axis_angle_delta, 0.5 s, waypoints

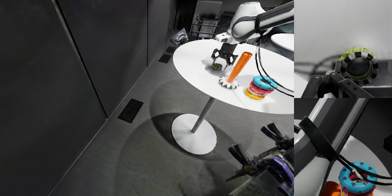R 717 -232 12, -1 -3 -100, -96 -27 1, 80. Camera 282 521 452, 62 -29 -73, -42 -91 0

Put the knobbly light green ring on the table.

position: 0.6 0.4 0.4; rotation: 0.59 -0.17 0.79 2.3; gripper: 8.0
